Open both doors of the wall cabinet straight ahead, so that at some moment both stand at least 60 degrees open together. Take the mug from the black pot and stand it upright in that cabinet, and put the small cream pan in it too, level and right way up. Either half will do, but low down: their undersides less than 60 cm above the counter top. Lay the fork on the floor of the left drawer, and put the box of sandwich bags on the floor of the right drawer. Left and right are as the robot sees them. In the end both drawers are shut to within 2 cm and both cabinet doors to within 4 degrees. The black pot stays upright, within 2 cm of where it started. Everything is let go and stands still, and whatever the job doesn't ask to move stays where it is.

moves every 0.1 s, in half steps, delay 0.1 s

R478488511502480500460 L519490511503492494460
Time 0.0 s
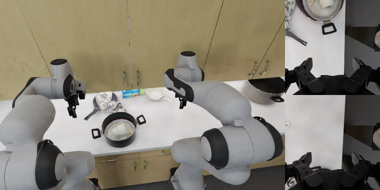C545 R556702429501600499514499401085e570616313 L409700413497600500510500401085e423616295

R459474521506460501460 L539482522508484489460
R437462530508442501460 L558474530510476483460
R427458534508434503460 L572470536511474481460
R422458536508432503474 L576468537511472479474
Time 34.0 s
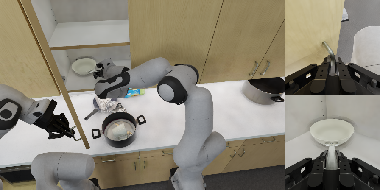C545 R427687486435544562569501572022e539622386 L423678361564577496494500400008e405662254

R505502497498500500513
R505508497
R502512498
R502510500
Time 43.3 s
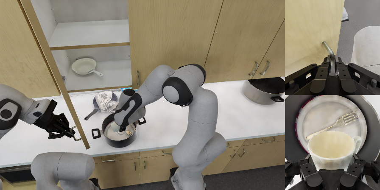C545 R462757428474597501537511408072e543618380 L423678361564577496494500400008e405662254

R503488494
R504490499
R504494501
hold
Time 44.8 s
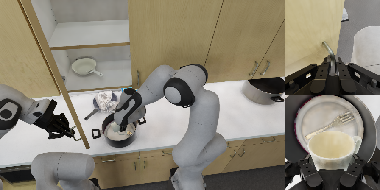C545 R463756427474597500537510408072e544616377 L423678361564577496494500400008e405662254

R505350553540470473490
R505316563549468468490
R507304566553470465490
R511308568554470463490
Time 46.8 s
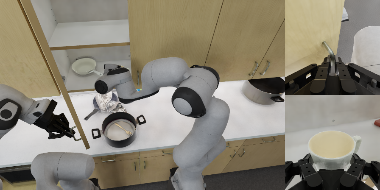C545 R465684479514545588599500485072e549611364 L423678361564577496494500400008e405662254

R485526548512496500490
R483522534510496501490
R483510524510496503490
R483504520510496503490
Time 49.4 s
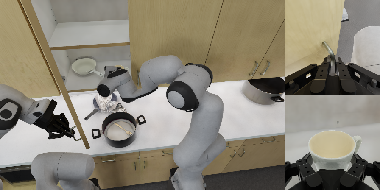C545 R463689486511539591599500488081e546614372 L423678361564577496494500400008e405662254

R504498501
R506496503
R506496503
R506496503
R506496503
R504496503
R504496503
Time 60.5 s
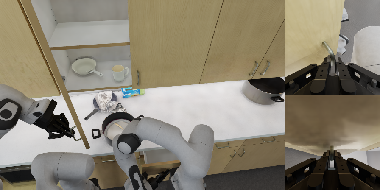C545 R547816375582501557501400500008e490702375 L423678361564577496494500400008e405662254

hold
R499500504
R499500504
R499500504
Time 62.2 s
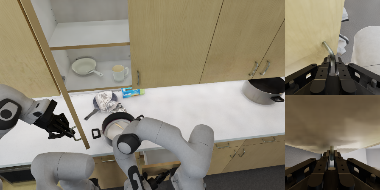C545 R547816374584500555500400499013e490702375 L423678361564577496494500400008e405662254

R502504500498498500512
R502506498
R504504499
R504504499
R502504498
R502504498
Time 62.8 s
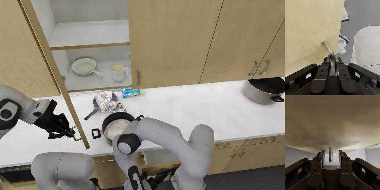C545 R547815375583499555500400499030e490702375 L423678361564577496494500400008e405662254

hold
hold
R476502483
R450500465
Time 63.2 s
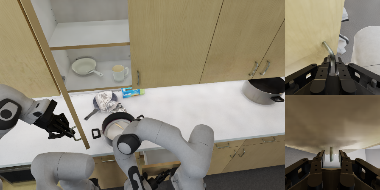C545 R547816375583499556500400499030e490703375 L423678361564577496494500400008e405662254

R427472462487506504470
R412444464479512505470 Le520488501
R414398480464522509472e510352546 Le524486501
R422360497454532512487e536302580
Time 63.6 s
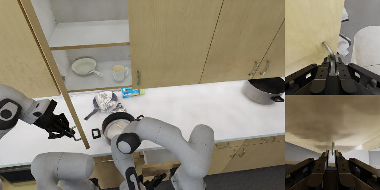C545 R538816369583507555503400507007e490698376 L423678361564577496494500400008e405662254

R436332511447540515500
R449320517445542519500
R463322517444544523500 Le540476503
R474332513444542525499 Le544474504
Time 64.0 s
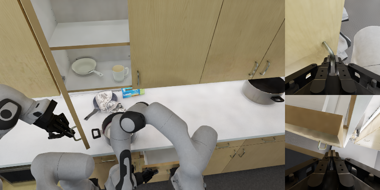C545 R524797370589525538513406531001e497674388 L423678361564577496494500400008e406662254

R485350510446540529499
R493364507449538533499
R505384509454536538499e657322487 L502498502
R515398510458538541499e657332459 L504498503
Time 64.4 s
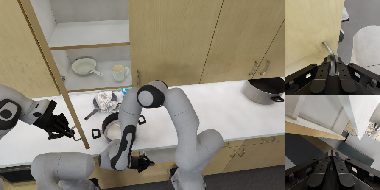C545 R518777373588546510535422552001e517647398 L422678361564577497495500400008e408661254

R530418516466538544499 L520498513500496500492e548474505
R542432520469538548499 L537498521500490498492e560476504
R553450523477538551499 L569498542500480498492
R563460525481538552499 L591498559500472498492
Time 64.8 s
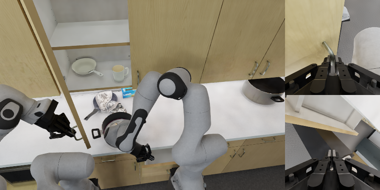C545 R518767376574565483561445558001e539628394 L425678362564577498497500400008e411661254

R571470528487538553499 L610498580500464498492
R574478532489538551499 L617498593502458498492e580490505
R577484541495536552499 L615498603502454498492e575484510
R576486547497536550499 L608498608502452498492
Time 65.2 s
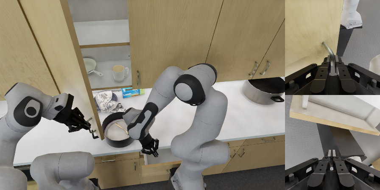C545 R524763379547578459584476549001e552614375 L441678374563577509513501401008e419658255

R576490551501536549499 L596496612500452498492
R572492550499538550499 L589496615498454498492
R576506547499542554499 L580496620499456496492
R581520541496544558499 L576496625499458496492
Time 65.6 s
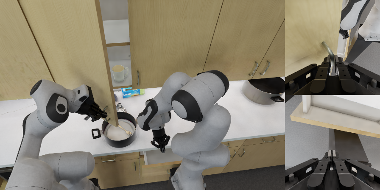C545 R535762385519584450594500535001e551610357 L457678391558577526538502408008e427653258

R590540537498544556499 L569496633498458498492
R593556531501544553499 L562496638496458497492e569400588
R588572522504540547499 L554496639496460499492
R582582517504536541499 L546496639496462499492
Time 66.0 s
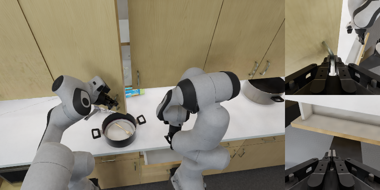C545 R551766391488585449595525519001e560610363 L468678410552576540559502419009e433641266

R585590514506530533499 L534496634496464499492
R585594514508526527499 L527496629496468499492
R588596518511522524499 L518496618496470499492
R590598520511520522499 L513496609498474500492
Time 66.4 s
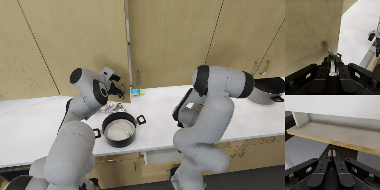C545 R565777392468584456592539508001e579615378 L474678429543576549574501433008e443630280

R596598519512520518499 L507496596498476500492
R598600519512520518499 L502496587498478500492
R602602518514520516499 L500496575498482500492
R605602516514520516499 L497496566498484500492
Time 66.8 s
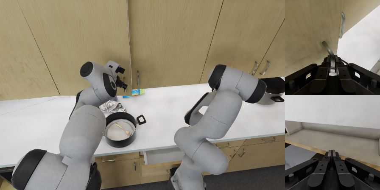C545 R578790394457583465588547503001e599626386 L476678444536576554582501443008e448623293

R577578513509514511499 L495496554498486500492
R549552509505510507499 L494496544498490502492
R523528507 L494496531498492502492
R511510508e498508512 L495496522497496504492
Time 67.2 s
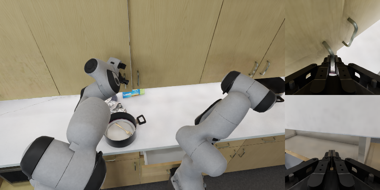C545 R588800395448581473585553499001e614636387 L476678451534575557586500449008e450621300

R509502507e488498511 L494496513
R511500508 L495496507
R511500506 L495496503
R510500501 L495496503
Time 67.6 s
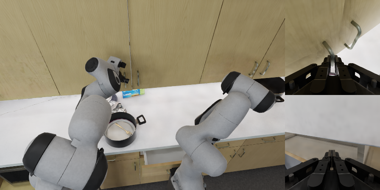C545 R589801396449581473585553500001e614637388 L476678453533575557587499451008e451620302

R506498501 L495496503
R502496500 L495496503
L494496501
R500496500 L494496501
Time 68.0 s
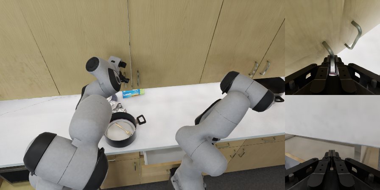C545 R590802396449582473585552499001e614638389 L476678453532576557587500451008e451620302

L494496499
L494496499
L494496499
R498498498 L494496499
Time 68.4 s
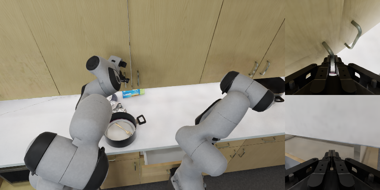C545 R590801396449582473585552499001e613637389 L476678453532577556587500450008e452620302

R496498497 L494496501
R496498497 L494496501
R496498497 L494496501502498500522
R496498497 L494496501502498500522
R498498498 L494496499502498500522
L491516493496498501513
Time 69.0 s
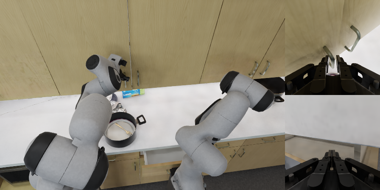C545 R590801396449582473585552499001e613637389 L477673455532575558587501450023e451620302

R500500500 L500500500500500500500
L500500500
hold
hold
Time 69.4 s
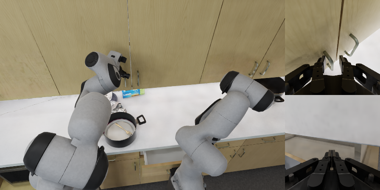C545 R590801396449582473585552499001e613637389 L477670456533574559587501450030e451620302

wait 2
R499502490 L486502472
R500502482 L474502442
R502502472 L469524417500498502540
R505502464 L470560393499496506540
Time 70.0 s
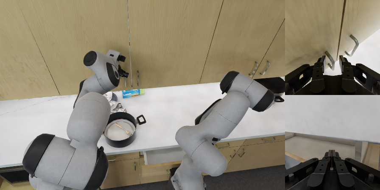C545 R589801395449582473585553499001e613637389 L476666455534572560587501451030e451621300

R507502461 L485642391492492511540
R509502461 L493710400488484514540
R509502461 L499748417487480518530
R510502459 L498760429487476520517
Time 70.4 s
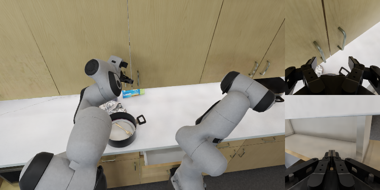C545 R590801391449581472585553499001e614637388 L480672445531572562587504452074e452627290

R509502463 L493756434489476521505
R508502469 L488746440489476521500e532496535
R507502477 L472690456490482515500e519488539
R506502483 L460636468486488510500
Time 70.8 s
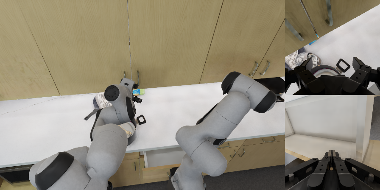C545 R590801387449581473585553498001e614637387 L488700438519573565591512460085e457631289

R506502487 L450590479487492504500
R506502489 L446568484488494502500
R506502489 L448564483488494502500
R505502491 L452564479488496502500
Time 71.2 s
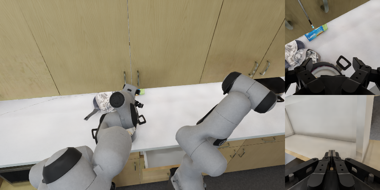C545 R590801386449582473585553498001e615637387 L488706437516574565592513462085e459631291

R505502495 L456560480489496505500
R504502499 L466546483493500505500
R504502499 L482528487
R504502499 L495510493
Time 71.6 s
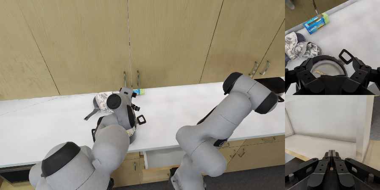C545 R590801385449582473585553499001e615637386 L482714435514578561592512464085e458628293

R504502499 L505498497
R504502499 L506492499
R504502499 L506492499
R504502499 L502492500
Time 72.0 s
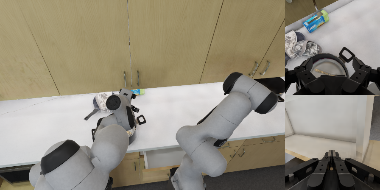C545 R590801385449582473585553499001e615637386 L482715434514578561592512463085e457628294

R504502499 L500494502
R504502499 L498494502
R504502499 L498494502
R504502499 L498494502
R504502499 L498494502
R504502499 L498494502
R504502499 L507544493498494498500
R504502499 L518592486497492495500
R504502499 L521616483495492495500
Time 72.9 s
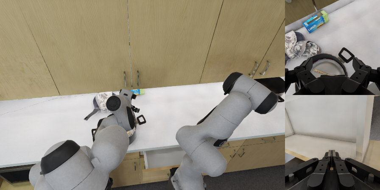C545 R590801385449582473585553499001e615637386 L482716434515577562593512464085e458628295

R504502499 L522622485491494495500
R504502499 L529606494487496490500
R504502499 L532588504489498488500
R504502499 L518582519495504479500
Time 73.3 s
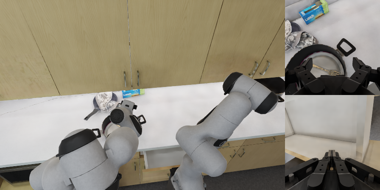C545 R590801385449582473585553499001e615637386 L483734430513578561594510468085e465628302

R504502499 L513560522499508478500
R504502499 L493564539510516471500
R504502499 L472544557519520466500
R504502499 L451536566523526463500
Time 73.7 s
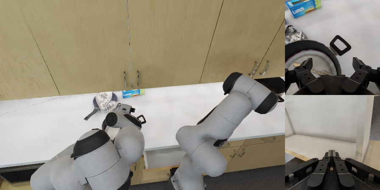C545 R590801385449582473585553499001e615637386 L486744432529576558593493464085e474635306

R504502499 L427518573526528461500
R504502499 L422504572524530459500
R504502499 L422496568522530457500
R504502499 L428492567521530452500e515494718
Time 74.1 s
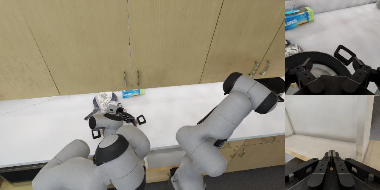C545 R590801385449582473585553499001e615637386 L478746442554559561583479448085e486647315

R504502499 L433494565519530450500e486490748
R504502499 L437494564519530448500
R504502499 L446492567517532448500
R504502499 L454492570515536448500
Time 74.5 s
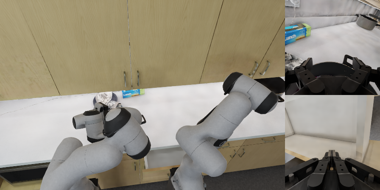C545 R590801385449582473585553499001e615637386 L465744452574535558567469433085e487650348

R504502499 L456496587515538450500
R504502499 L454506597515540452500
R504502499 L466530618513538465500
R504502499 L480548634509536479500
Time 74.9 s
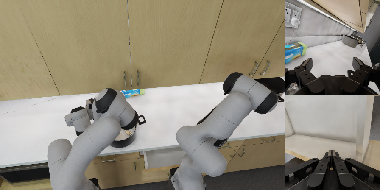C545 R590801385449582473585553499001e615637386 L455739465586505550548464420085e473657381

R504502499 L508566646502526500500e429596593
R504502499 L534570652498516514500e456576557
R504502499 L549570656494504529500
R504502499 L555566659493496537500
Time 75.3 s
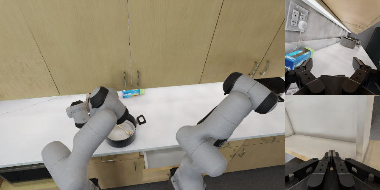C545 R590801385449582473585553499001e615637386 L452747487590503543542469415085e462670396

R504502499 L542562649492490543500
R504502499 L530562635494488546500
R504502499 L506562616493486552500e519546496
R504502499 L490562604494486556500e521550497
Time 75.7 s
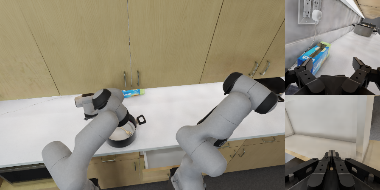C545 R590801385449582473585553499001e615637386 L457755508584523550554479419085e464674396

R504502499 L477560592494486560500
R504502499 L471558583494488562500
R504502499 L480544556492494545500
R504502499 L492530531490500529500
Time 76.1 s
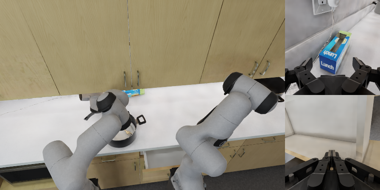C545 R590801385449582473585553499001e615637386 L453762522569543559566497425085e467679395

R504502499 L498520514490502515500
R504502499 L497514508491502509500
R504502499 L497508506491502507500
R504502499 L499506506491500505500
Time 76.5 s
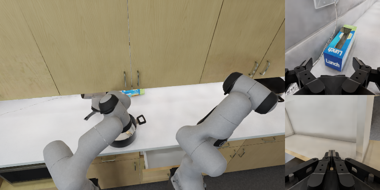C545 R590801385449582473585553499001e615637386 L453765524565548559566502425085e468683395

R504502499 L501502506491500505500
R504502499 L501502504494500503500
R504502499
R504502499
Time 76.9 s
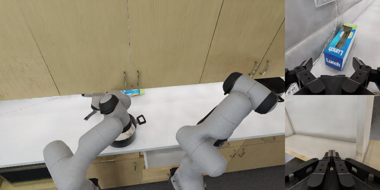C545 R590801385449582473585553499001e615637386 L453765524564552557566500425085e468683395

R504502499 L498504500
R504502499
R504502499
R504502499
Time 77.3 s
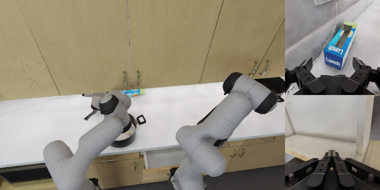C545 R590801385449582473585553499001e615637386 L453766524564552556566500425085e468684395

R504502499
R504502499
R504502499
R504502499 L511506510498502502500
R504502499 L522516517495502505500
R504502499 L531526526493504509500
R504502499 L536534529490504511500
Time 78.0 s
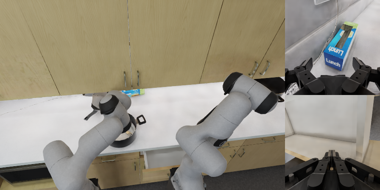C545 R590801385449582473585553499001e615637386 L454766526563554555566500425085e467685395

R504502499 L538538531490504511500
R504502499 L536540533488504513500e475524519
R504502499 L539534527490504511500e477516517
R504502499 L543524526495502505500
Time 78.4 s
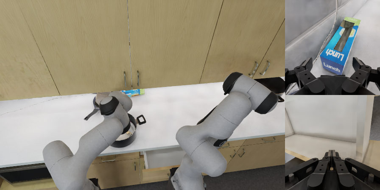C545 R590801385449582473585553499001e615637386 L460771529561561551565500424085e466688396

R504502499 L550514521
R504502499 L553512513
R504502499 L551510499
R504502499 L546508486e511482491
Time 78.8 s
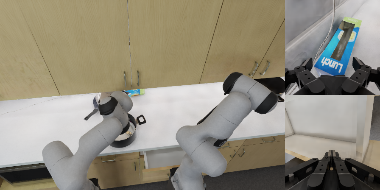C545 R590801385449582473585553499001e615637386 L467773532560562550564500423085e465690397

R504502499 L535506468e523470483
R504502499 L529500453
R504502499 L524492441
R504502499 L520486430
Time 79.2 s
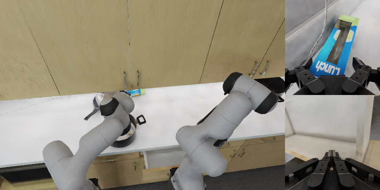C545 R590801385449582473585553499001e615637386 L471776530559563550564500423085e467690395

R504502499 L516484429
R504502499 L515484431
R504502499 L514484443
R504502499 L510484457503502494500
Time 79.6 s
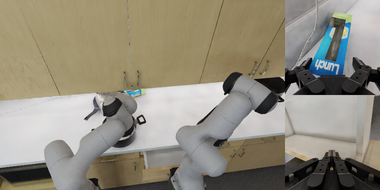C545 R590801385449582473585553499001e615637386 L472776525558564550564501424085e471687392

R504502499 L509486467503502494500
R504502499 L508486473503502494500
R504502499 L510486473503502494500
R504502499 L509486475503502494500
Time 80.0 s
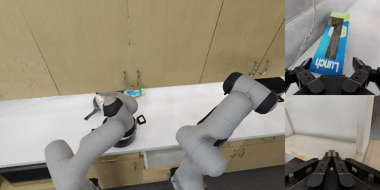C545 R590801385449582473585553499001e615637386 L473776523558565550565501424085e473685391

R504502499 L509486477503502494500
R504502499 L504486482
R504502499 L499488490
R504502499 L497492495
